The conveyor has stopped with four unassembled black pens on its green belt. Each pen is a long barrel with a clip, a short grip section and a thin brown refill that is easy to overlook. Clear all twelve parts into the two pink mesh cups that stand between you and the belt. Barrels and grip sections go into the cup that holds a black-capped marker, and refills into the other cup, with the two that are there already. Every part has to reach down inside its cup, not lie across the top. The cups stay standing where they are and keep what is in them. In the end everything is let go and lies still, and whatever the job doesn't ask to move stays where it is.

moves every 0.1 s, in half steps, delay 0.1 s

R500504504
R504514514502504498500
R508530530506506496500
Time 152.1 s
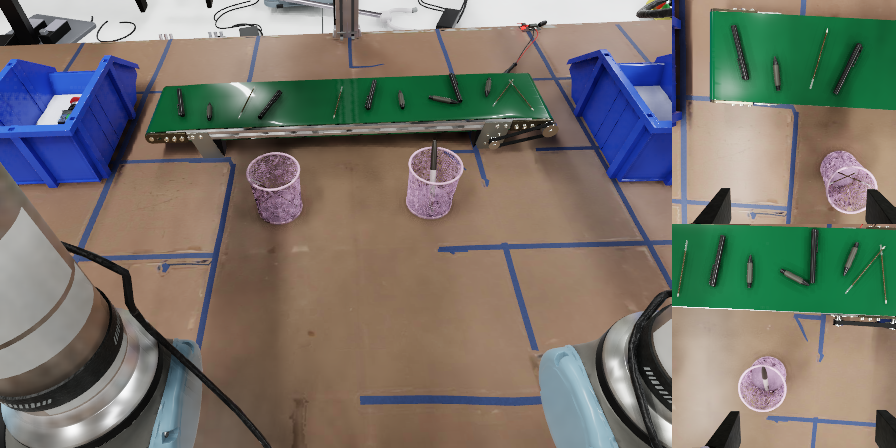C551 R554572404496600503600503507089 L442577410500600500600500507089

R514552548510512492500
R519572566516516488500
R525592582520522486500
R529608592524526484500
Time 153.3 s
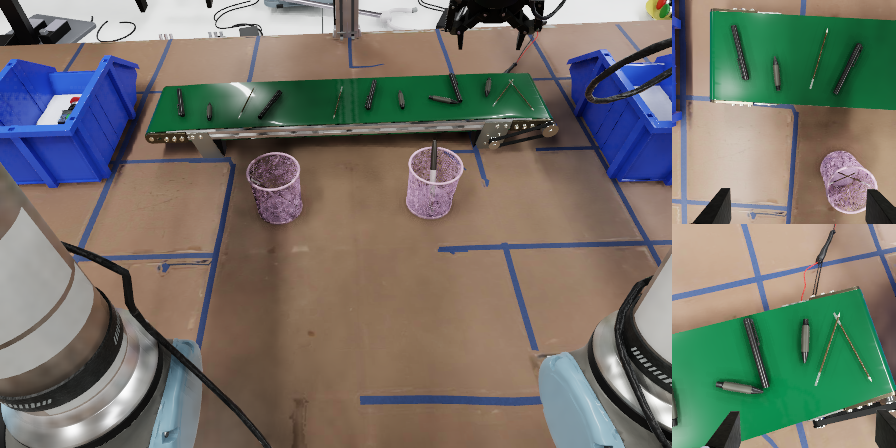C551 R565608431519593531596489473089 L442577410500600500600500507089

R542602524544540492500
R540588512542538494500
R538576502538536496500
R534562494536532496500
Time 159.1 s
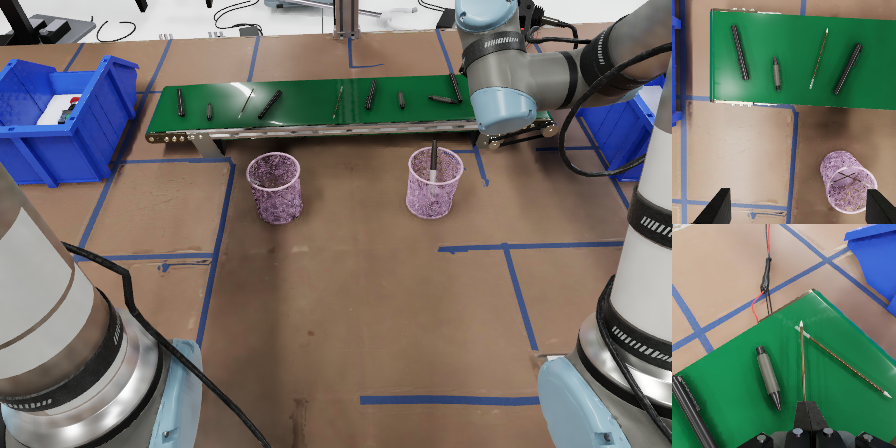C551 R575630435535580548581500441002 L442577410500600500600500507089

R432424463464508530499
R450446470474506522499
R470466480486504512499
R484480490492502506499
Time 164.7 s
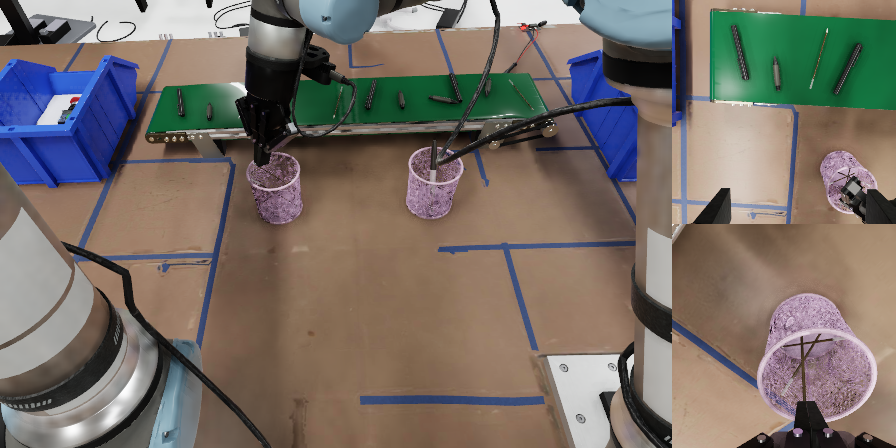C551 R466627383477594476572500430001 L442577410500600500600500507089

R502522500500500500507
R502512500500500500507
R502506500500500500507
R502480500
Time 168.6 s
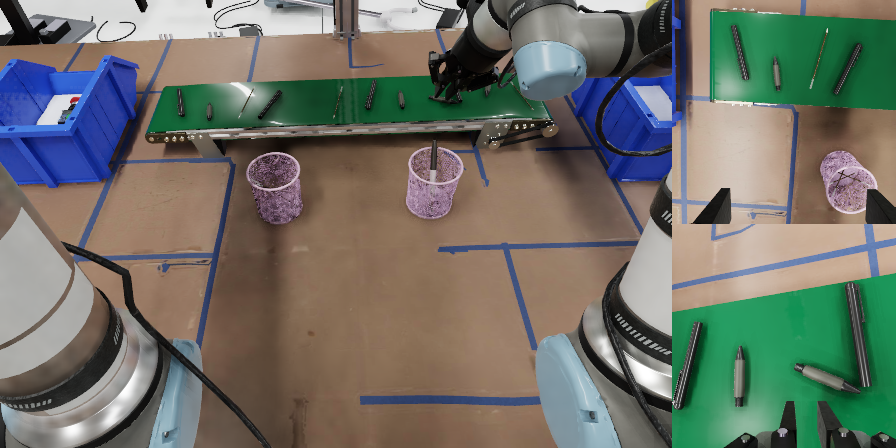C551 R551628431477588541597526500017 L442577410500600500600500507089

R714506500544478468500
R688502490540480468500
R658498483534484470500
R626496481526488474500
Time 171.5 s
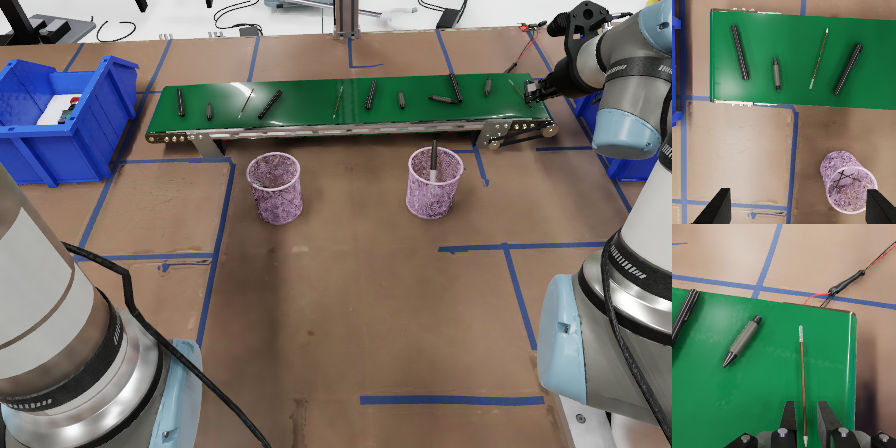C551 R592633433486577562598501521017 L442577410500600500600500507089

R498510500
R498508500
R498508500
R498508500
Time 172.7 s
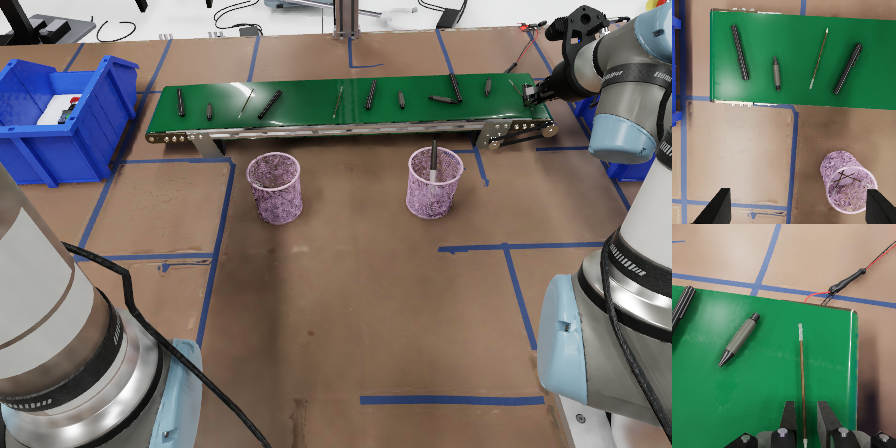C551 R592635433486576563598500521017 L442577410500600500600500507089

R500500500500500500500
hold
R500498500
hold
hold
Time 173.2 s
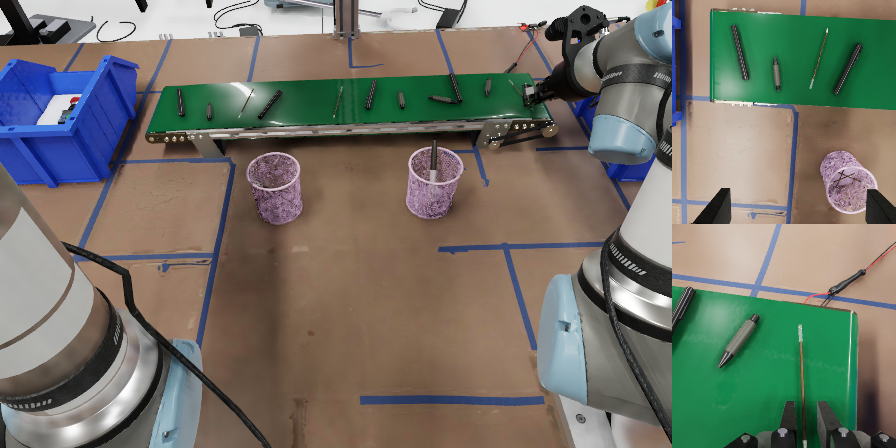C551 R592635433486576563598500521017 L442577410500600500600500507089

R500500500
R500500500500500500483
R500500500500500500483
R500500498500500500483
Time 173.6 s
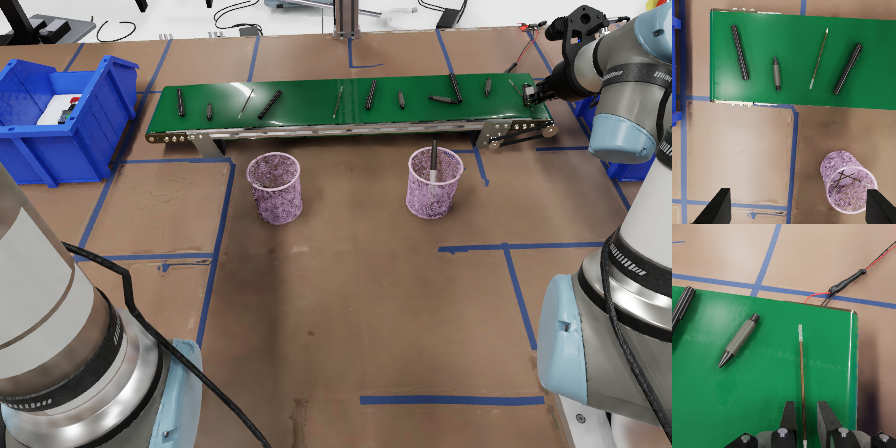C551 R592635433486576563598500521017 L442577410500600500600500507089

hold
R500486498500500500493
R500472500
R484446492488514502500
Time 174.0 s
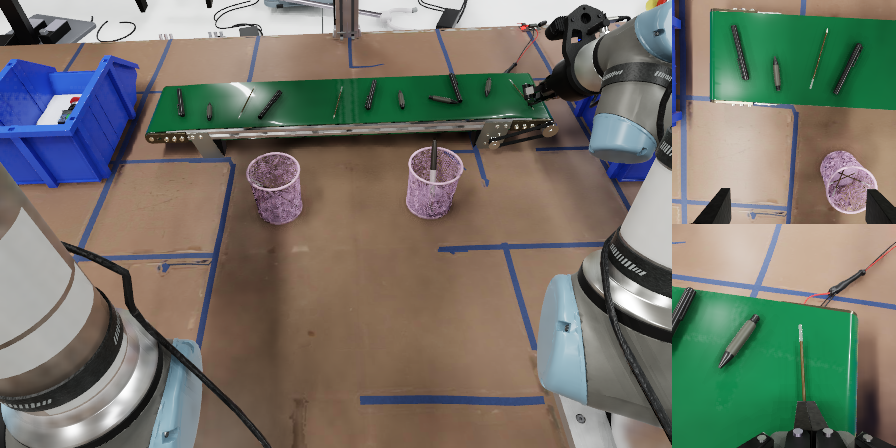C551 R592634433486576563598500521001 L442577410500600500600500507089

R470424486476526506500
R434408473468538508499
R404400461460544510499
R382398451458548510499
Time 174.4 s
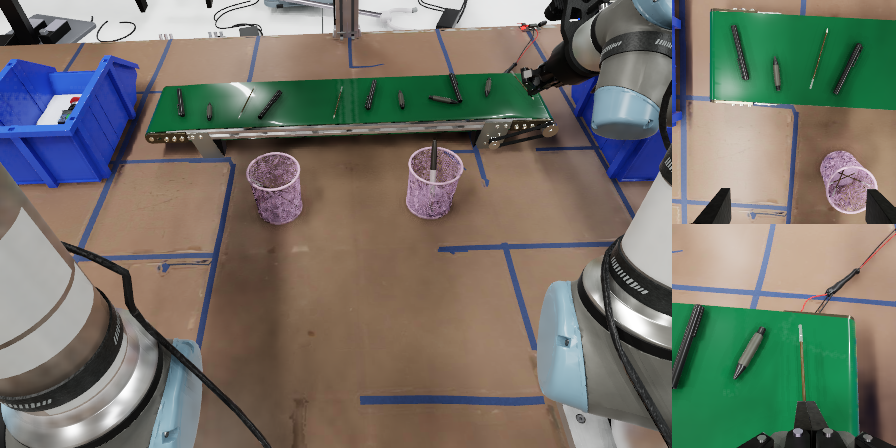C551 R588627432490581558599504513001 L442577410500600500600500507089

R369398445456550512499
R367402443456552512499
R369406443456552512499
R375412445456552510499
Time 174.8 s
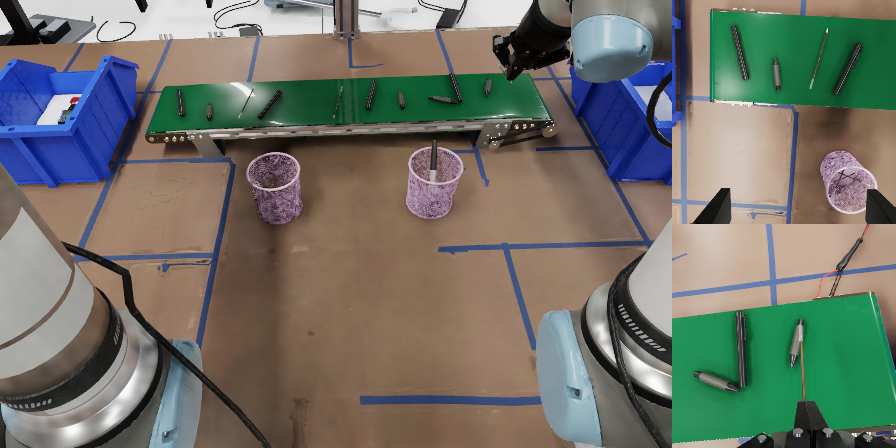C551 R573615426496590544599509491001 L442577410500600500600500507089

R381416447456552510499
R412436461466538508499
R442456473478526504499
R466474484488514502499
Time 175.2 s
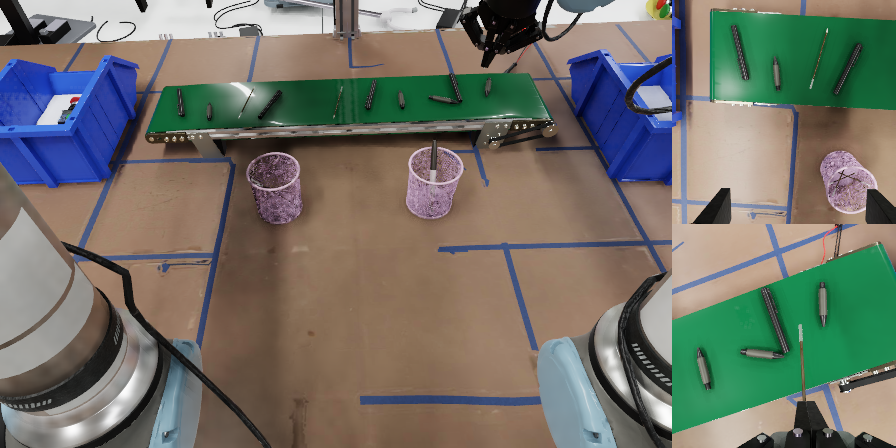C551 R560605420499596528595510469001 L442577410500600500600500507089

R484486492494508500499
R492494496
R496496498
hold
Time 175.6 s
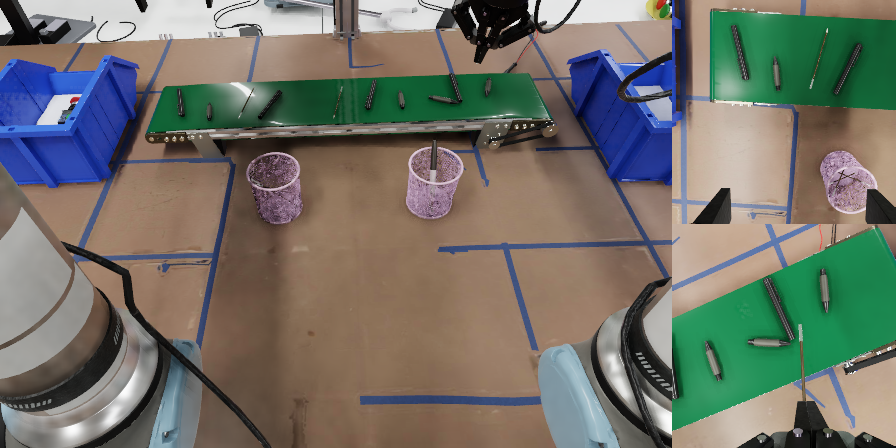C551 R557603419499597524593509464001 L442577410500600500600500507089

hold
hold
R492502500
R468504500498502504499
R430506499494506508499
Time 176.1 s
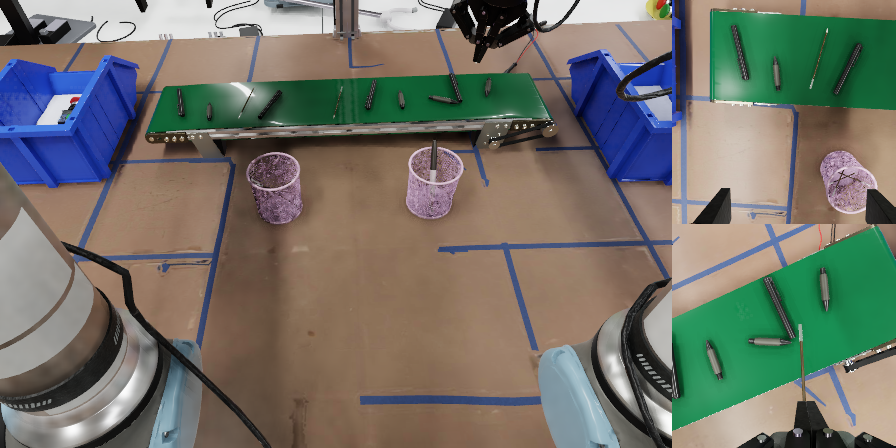C551 R556602419499597524593509464001 L442577410500600500600500507089

R386510495490512512499
R338514486484516514499
R298516472480520516499
R262520454476524516499
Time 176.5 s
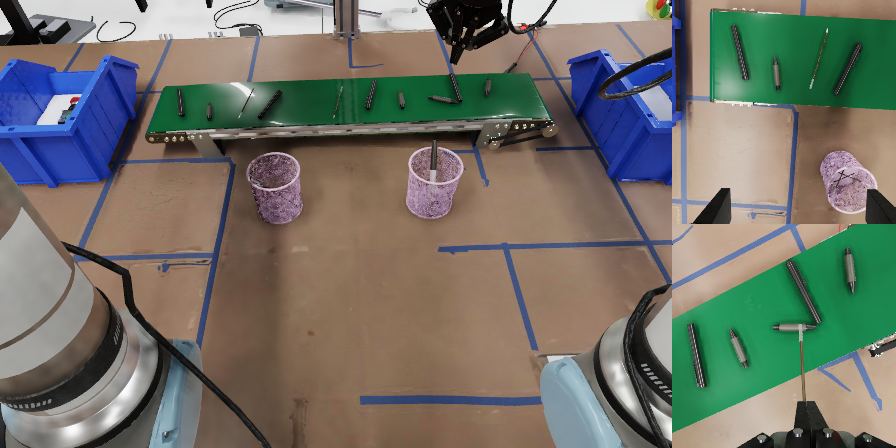C551 R541603418496598520590512458001 L442577410500600500600500507089

R237524434472528514499
R291520442478522510499
R283522424476524508499
R279524406474524506499
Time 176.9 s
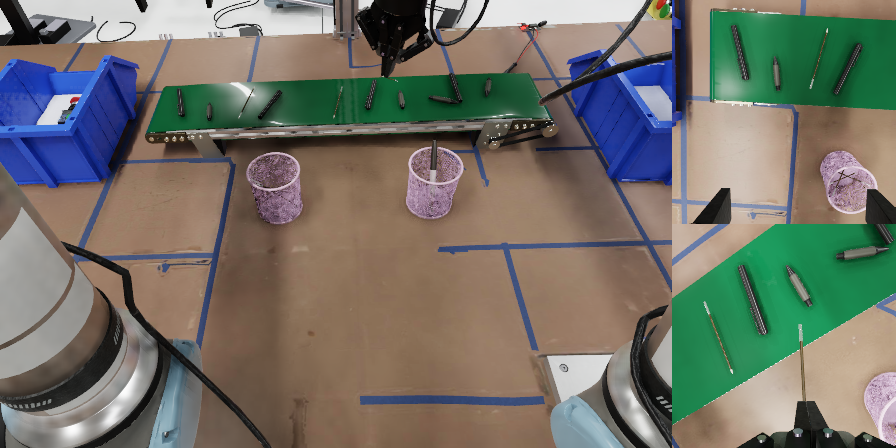C551 R516605412492599511585513449001 L442577410500600500600500507089

R263528386472528502499
R313524404478522502499
R317524394478522498499
R329524388480520498499
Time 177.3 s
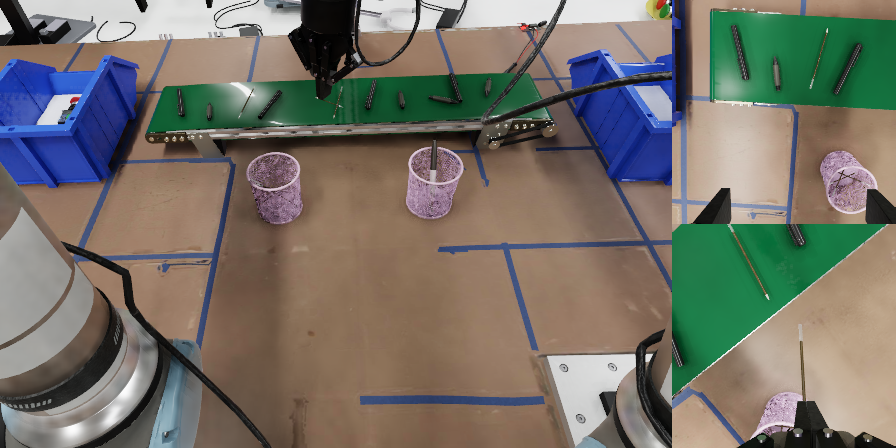C551 R490608401491600502579509440001 L442577410500600500600500507089

R337524384482520496499
R355524389484518496499
R389520411486514496499
R427514441490510496499
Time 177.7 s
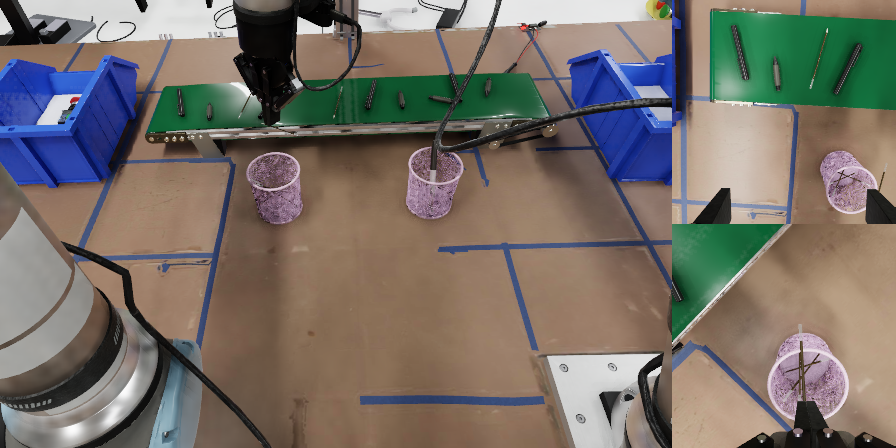C551 R471610388492600495574503433001 L442577410500600500600500507089

R458510464494506498499
R478506482
R490506492
R496504496
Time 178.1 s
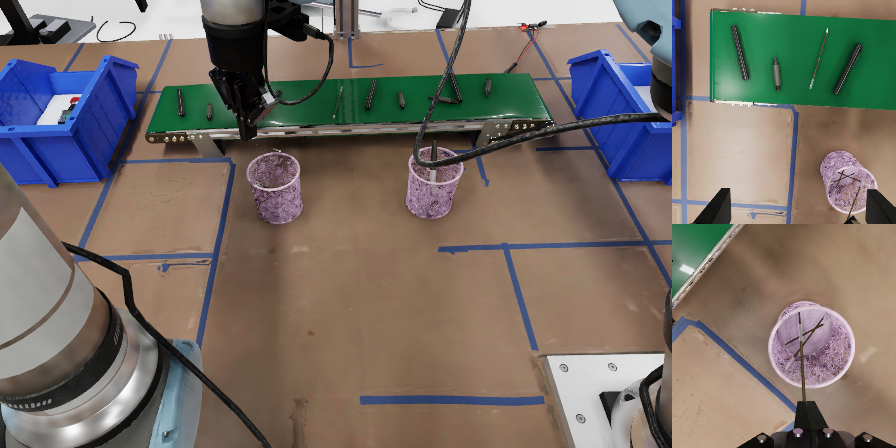C551 R464611382493599493572500430001 L442577410500600500600500507089

R498504498
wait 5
R504512504496500504499
R506522506492500508499
R508534508488500512499
R508534508486500512499
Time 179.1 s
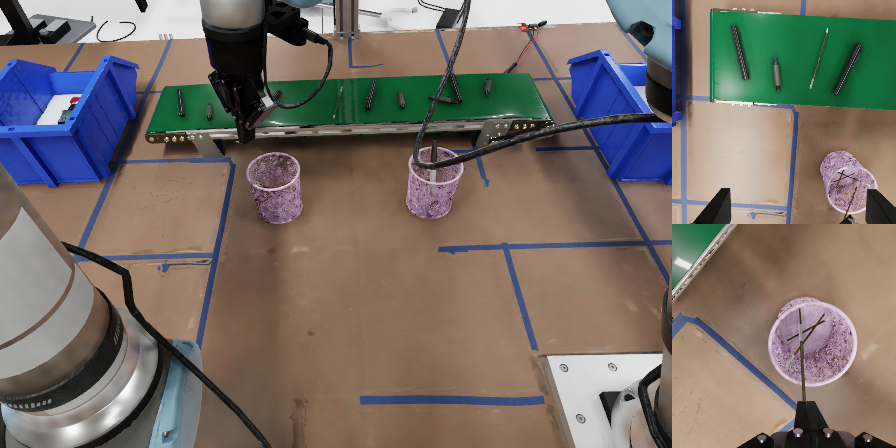C551 R463613382491599491572500430001 L442577410500600500600500507089

R508538508486500514499
R508540510484500514499
R510542510484500514499
R510540510484500514499
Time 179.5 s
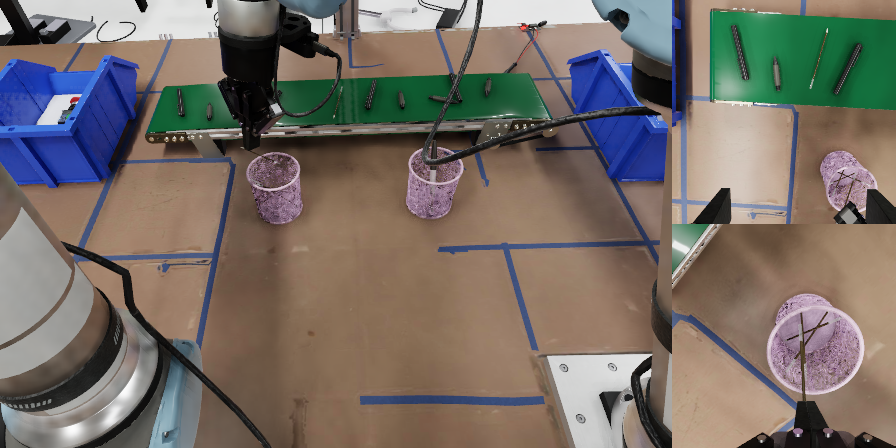C551 R464617383486598485572500430001 L442577410500600500600500507089

R510542510486500514499
R510544510486500512499
R508544508488500512499
R508540508490500510499
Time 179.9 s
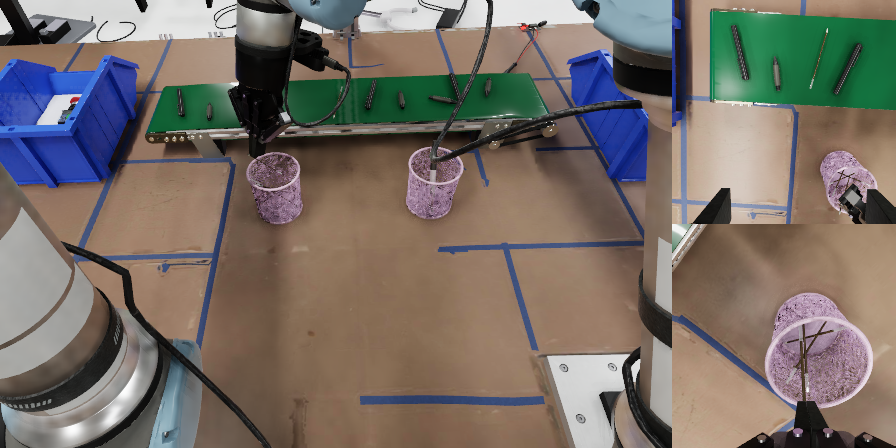C551 R465622384480596479572500430001 L442577410500600500600500507089

R506542506492500508499
R504544504496500504499
R504542502
R502532502498500502514
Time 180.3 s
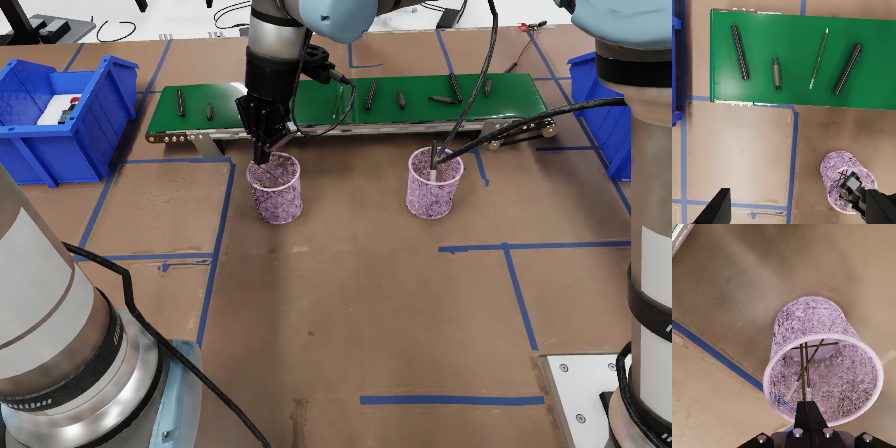C551 R466627385477594476572500430001 L442577410500600500600500507089

R502522500498500500507
R502510500500500500507
R502504500500500500507
R502476500
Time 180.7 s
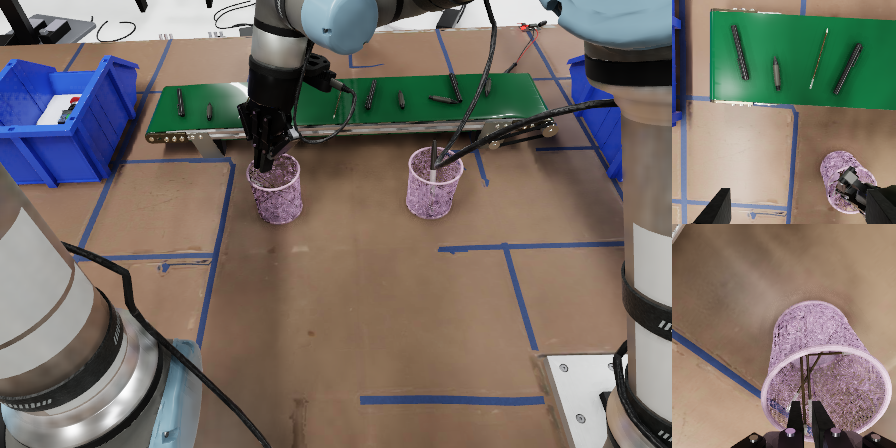C551 R466631385476594475572500431010 L442577410500600500600500507089

R502452500
R508440506514492494515
R512432514528484490515
R526436524540476484515
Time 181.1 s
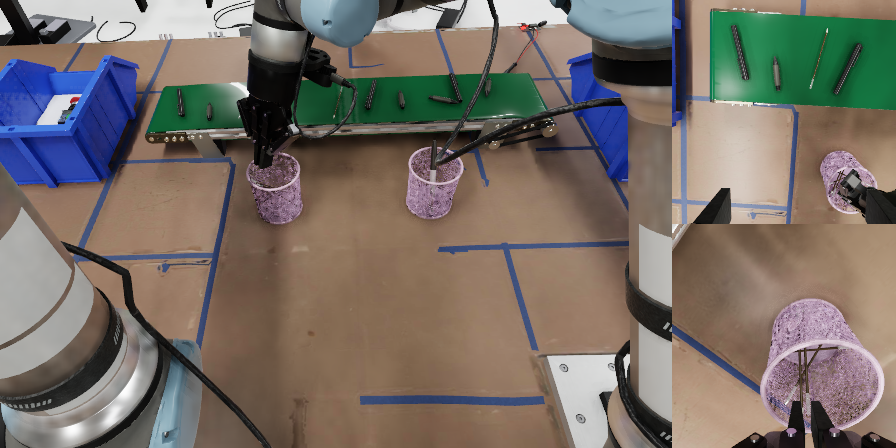C551 R467627385477594476572500431008 L442577410500600500600500507089

R538440532550472482515
R546444540554468479506
R552446542556468477500
R554448543556468477500
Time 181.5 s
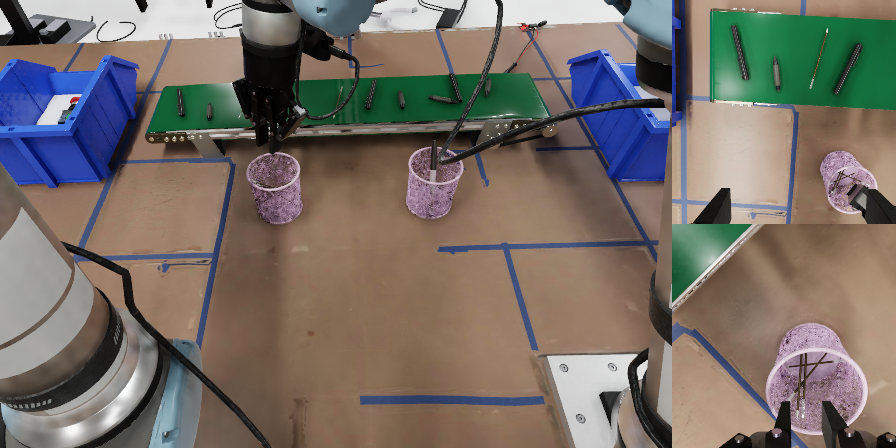C551 R470621388486599492580507440023 L442577410500600500600500507089

R554450543558468477500
R552450542558466477500
R552452540558466477500
R550452540558466477500
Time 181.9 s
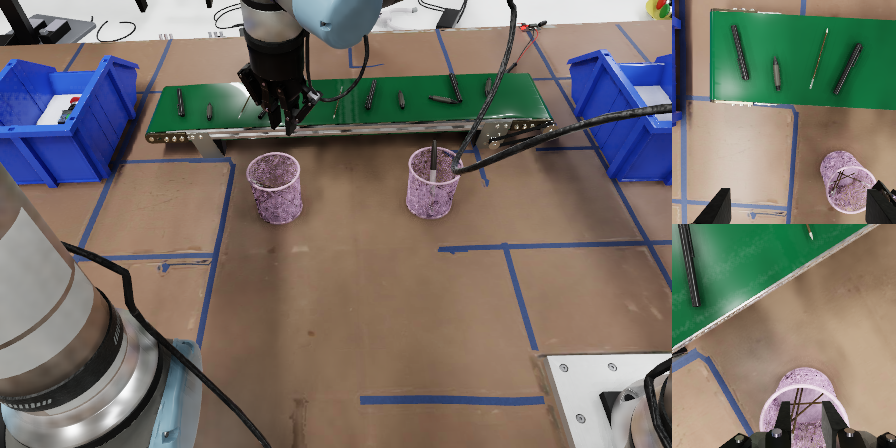C551 R477615394495599515588511454023 L442577410500600500600500507089

R548454538558466477500
R546454536558468477500
R544456536558468477500
R532464526544476482500
